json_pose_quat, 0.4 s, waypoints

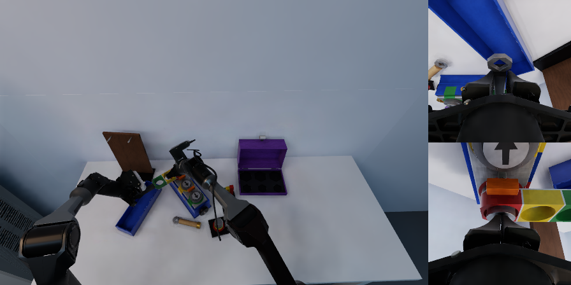R 505 95 123, 51 40 -76, -61 79 0, 0. L 395 248 101, 30 -41 -86, 81 59 0, 18. Camera -60 -53 916, 67 -2 -74, -3 -100 0
{"right": {"position": [0.505, 0.095, 0.123], "rotation": [0.324, -0.303, 0.889, 0.112], "gripper": 0.000}, "left": {"position": [0.395, 0.248, 0.101], "rotation": [0.235, 0.437, 0.860, -0.118], "gripper": 0.018}}

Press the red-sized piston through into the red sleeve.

{"right": {"position": [0.490, 0.085, 0.080], "rotation": [0.273, -0.309, 0.906, 0.093]}, "left": {"rotation": [0.235, 0.437, 0.860, -0.119], "gripper": 0.000}}
